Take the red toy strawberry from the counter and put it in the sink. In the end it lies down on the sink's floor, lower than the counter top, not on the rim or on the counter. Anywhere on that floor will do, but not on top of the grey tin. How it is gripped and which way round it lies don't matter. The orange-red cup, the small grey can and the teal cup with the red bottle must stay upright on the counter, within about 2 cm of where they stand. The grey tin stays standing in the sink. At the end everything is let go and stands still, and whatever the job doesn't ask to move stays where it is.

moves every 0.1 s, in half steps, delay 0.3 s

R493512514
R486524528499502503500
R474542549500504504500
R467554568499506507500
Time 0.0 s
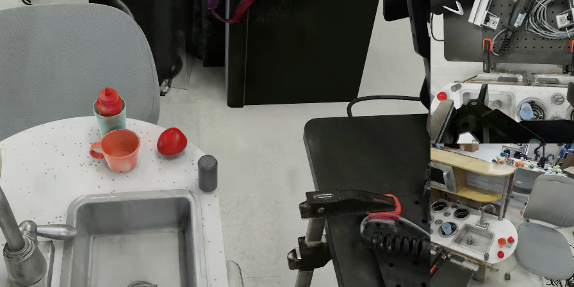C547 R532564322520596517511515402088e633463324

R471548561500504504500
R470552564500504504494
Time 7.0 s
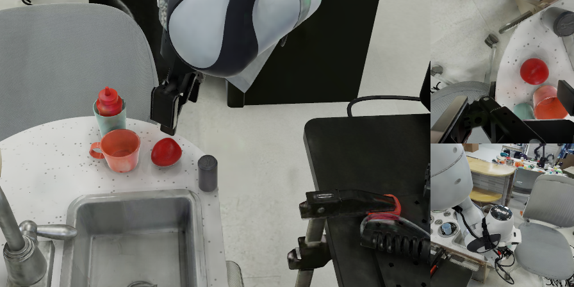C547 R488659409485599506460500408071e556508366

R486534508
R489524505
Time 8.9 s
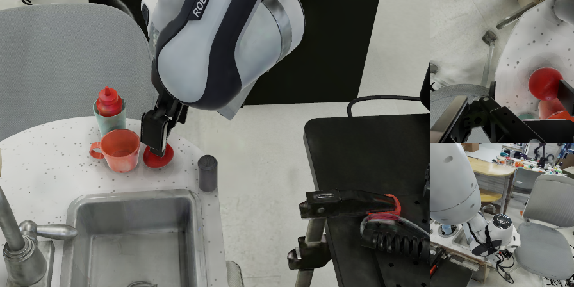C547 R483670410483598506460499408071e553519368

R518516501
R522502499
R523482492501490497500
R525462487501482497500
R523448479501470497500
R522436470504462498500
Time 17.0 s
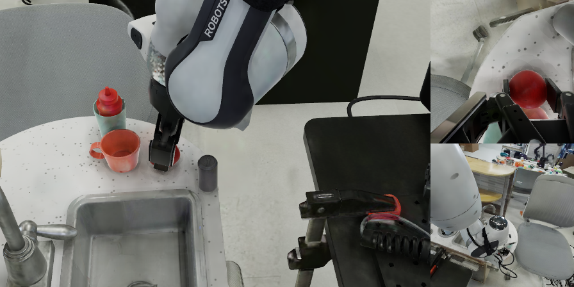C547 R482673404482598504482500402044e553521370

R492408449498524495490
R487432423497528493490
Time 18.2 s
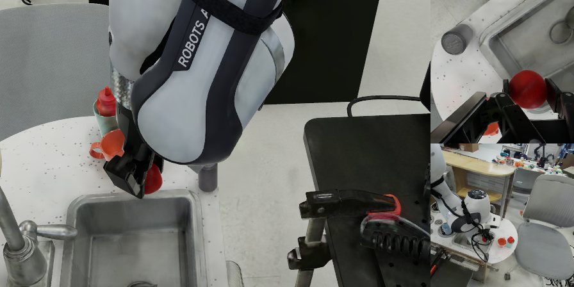C547 R477659377489599507448500415044e547507344

R476574480500522496490
R472586491498520496490
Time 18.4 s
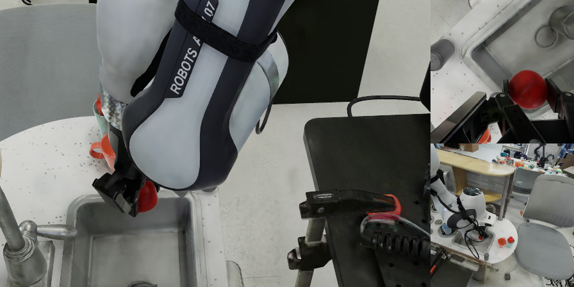C547 R477661372491599507443500418044e546508340

R471578498498516496490
R470578501499510498490
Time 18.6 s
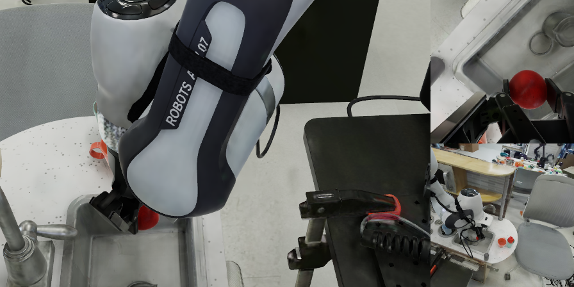C547 R477665369493599507438501422044e544511337

R469570499500506500490
R471562498
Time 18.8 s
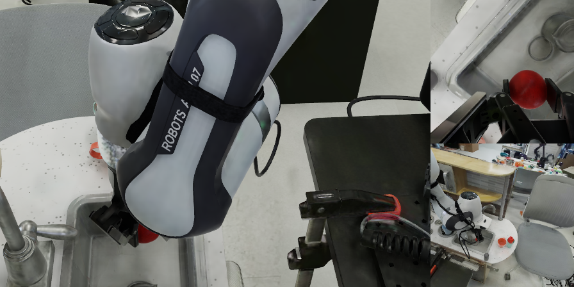C547 R477670368494600507434502425044e542515336

R470546496
R470538496
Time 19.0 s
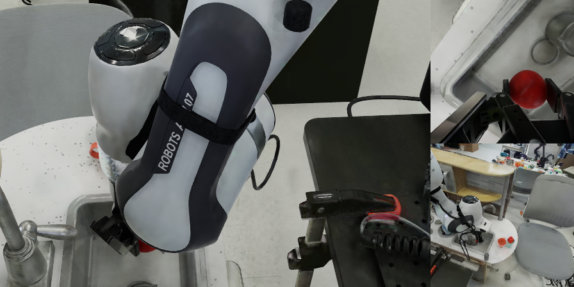C547 R477676368495600508433502426044e541520337

R470532496
R470530496
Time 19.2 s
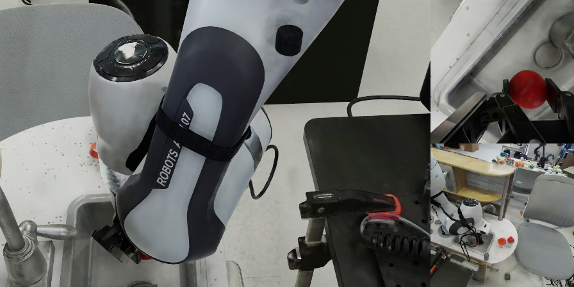C547 R477681368496600508432503426044e539524337

R472528495
R473524494
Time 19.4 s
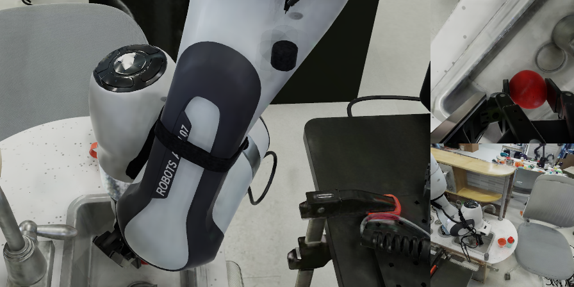C547 R477683368496600508432503426044e539527337

R473524494
R473524494
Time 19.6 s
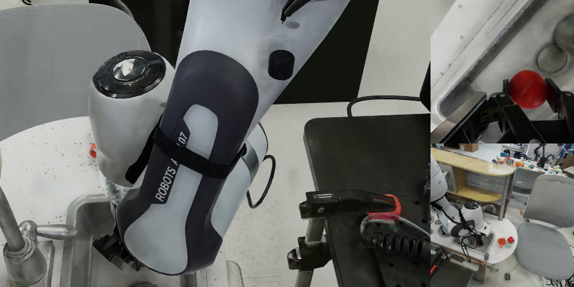C547 R477684369496600508432503426044e539528337

R473524494
R473518494
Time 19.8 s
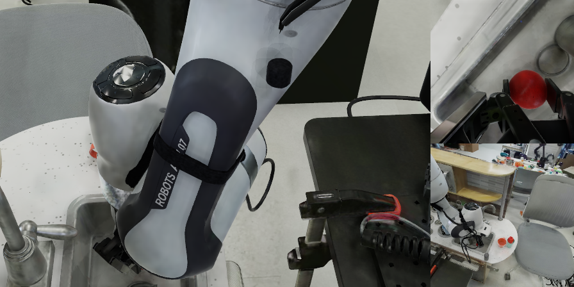C547 R477686369497600508433504426044e538529337

R473514494
R473508494
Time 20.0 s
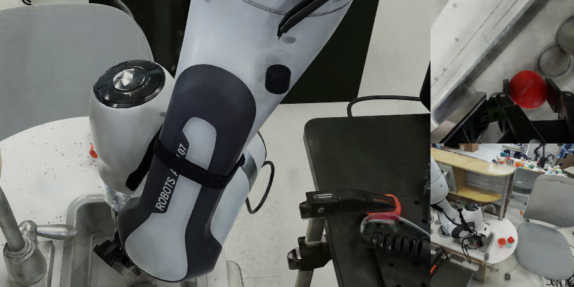C547 R477687369497600508433504426044e538531337

R475504494
R475504494
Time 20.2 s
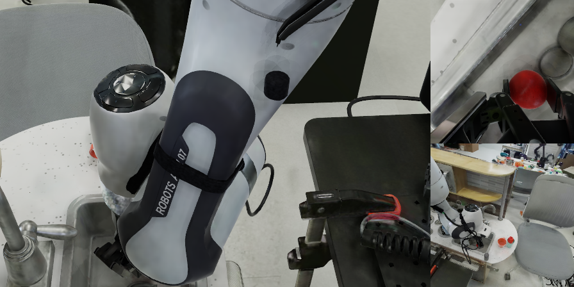C547 R477688369497600508433504426044e538532337

R475504494
R480504494
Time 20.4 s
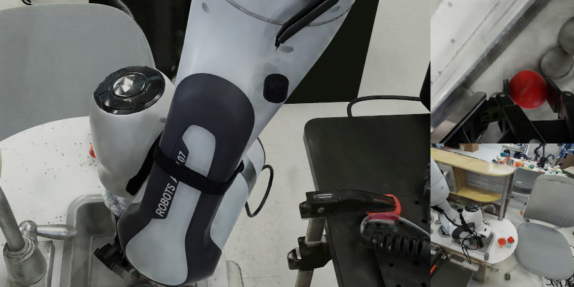C547 R477689369497600508433504426044e538532337

R487504495
R495504498
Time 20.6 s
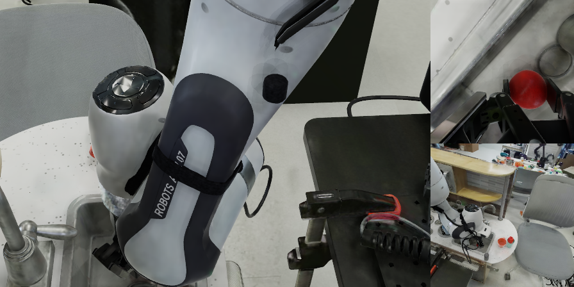C547 R476689369496600508432503427044e538532337

hold
hold
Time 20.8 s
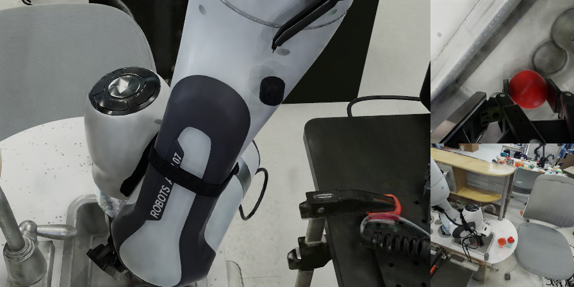C547 R474689368495600508432502427044e538533337

hold
hold
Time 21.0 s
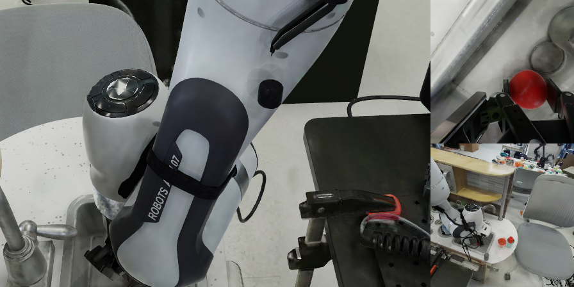C547 R473689368495600508432502427044e538534337

R502498499499500498519
R501498497499500498519
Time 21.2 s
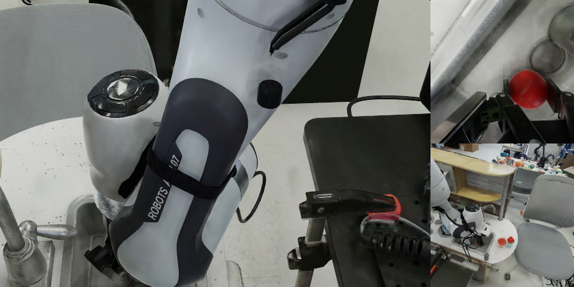C547 R474690368495600508431502427044e538534337

R501498497499500498519
R502498499499500498512
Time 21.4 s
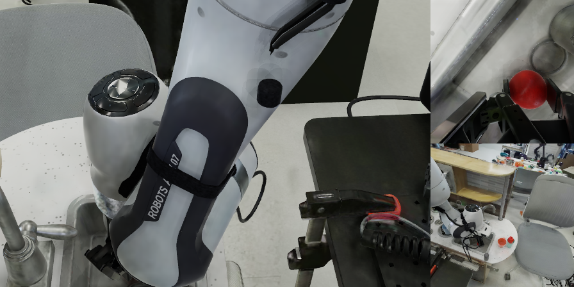C547 R474690368495600508431502427044e538534337

hold
hold
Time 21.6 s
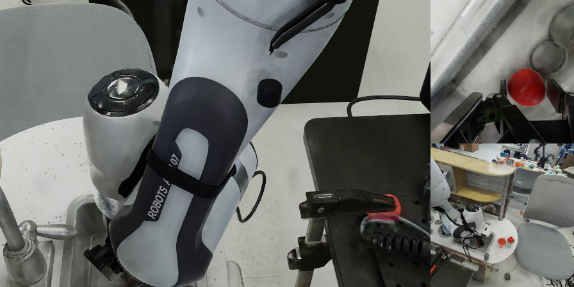C547 R473690368494600508431502427054e538534337

hold
hold
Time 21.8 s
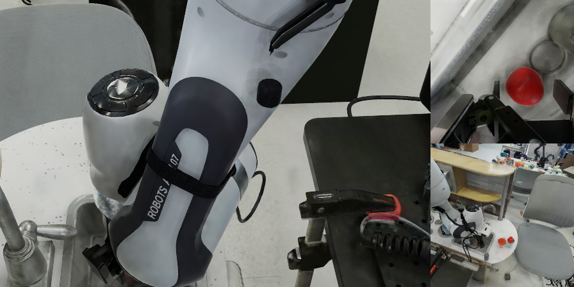C547 R473689368494600508431502427062e538534337

hold
hold
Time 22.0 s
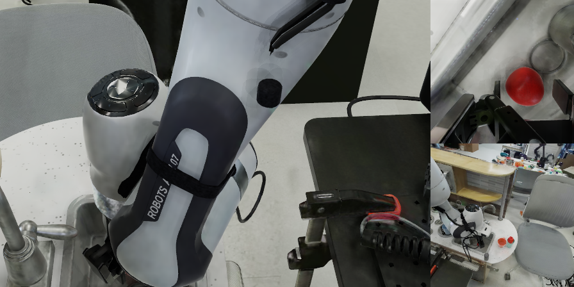C547 R473690368495600507431502427062e538534337

hold
hold
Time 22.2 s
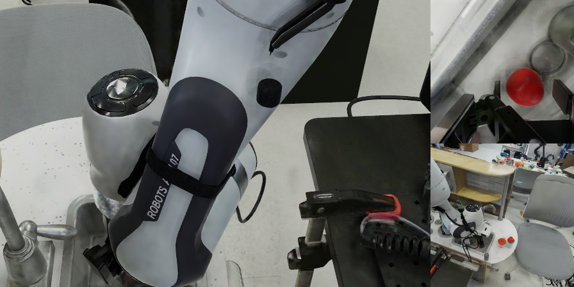C547 R474690368495600507431502427062e538534337

R500480500
R500464500
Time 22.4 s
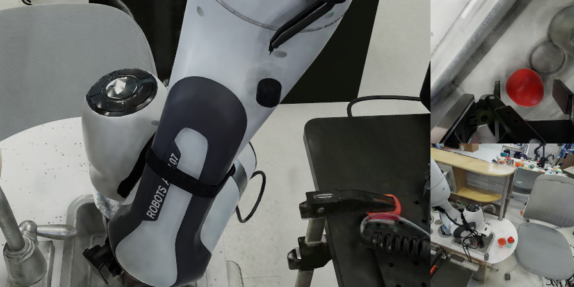C547 R474690368495600507431502427062e538534337

R502438499
R509414500
R519388498
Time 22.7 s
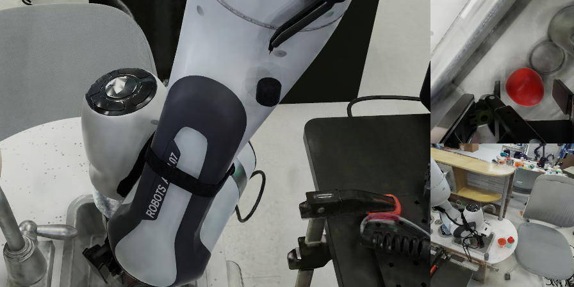C547 R473689368495600507431502427062e538533337

R527368497
R537350494
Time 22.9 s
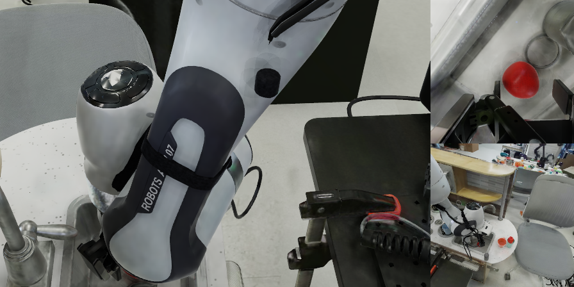C547 R472686368494600507431501428062e538531337

R544340491
R554342489503496497500
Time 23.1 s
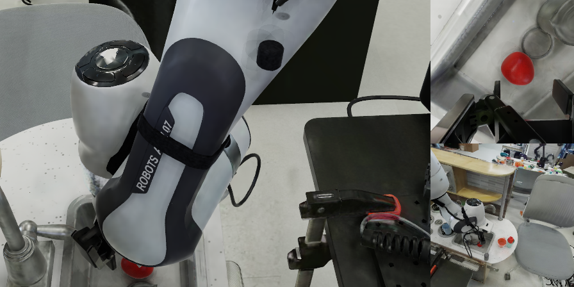C547 R471677369494600507430500428062e540524337

R560350486503494497500
R564370486503494497500
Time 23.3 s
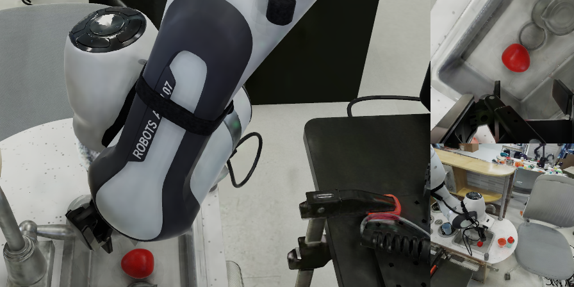C547 R471670369494600507430500429062e542517336

R565390488503494497500
R559414491503494497500
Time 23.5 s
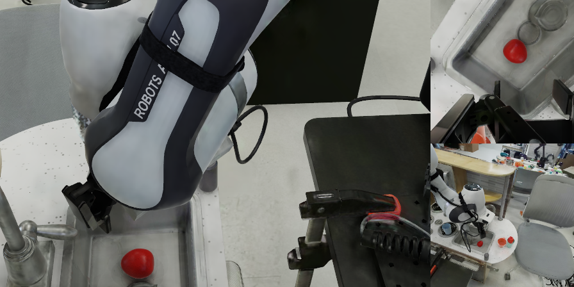C547 R472659369494600507430500429062e545508335

R551432492503494497500
R539456493504494498500
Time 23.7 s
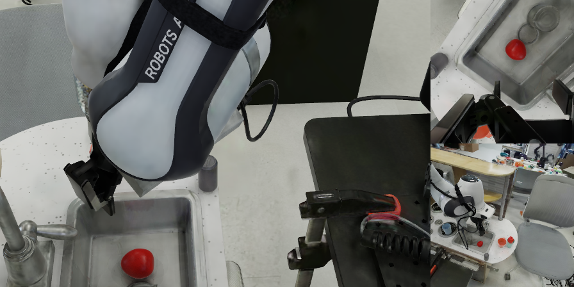C547 R475650368494600506430500429062e549500333

R529474496
R521486497
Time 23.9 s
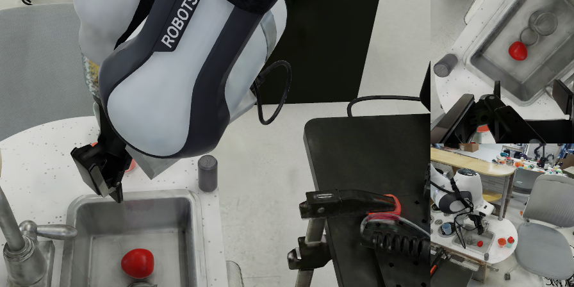C547 R478644368494600506430501429062e553495332

R515492500
R512494501504496498500
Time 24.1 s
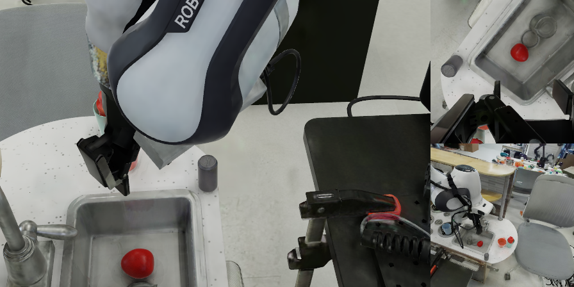C547 R480640367495600506430501428062e555492332

R508492503504496500500
R505492502
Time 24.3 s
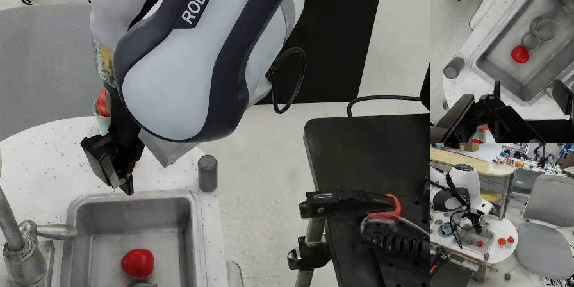C547 R481640367495600506430501428062e556491332

R504492500
R502496499
